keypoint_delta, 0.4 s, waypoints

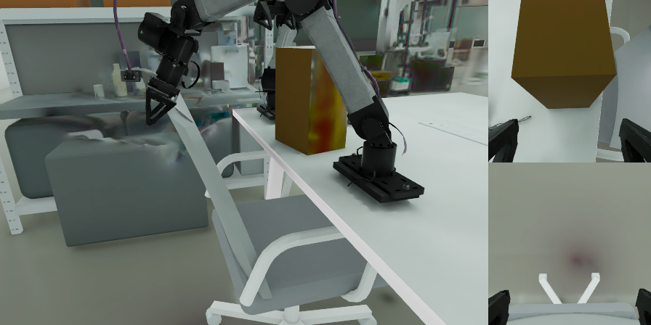R -224 170 773, -48 87 -12, -24 0 97, 89. L 112 -24 1070, 28 70 -66, -92 0 -40, 72. Camera 302, -1 36 93, 100 3 0

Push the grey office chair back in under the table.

R542513511540515500545523510 L500500500496500498504500502
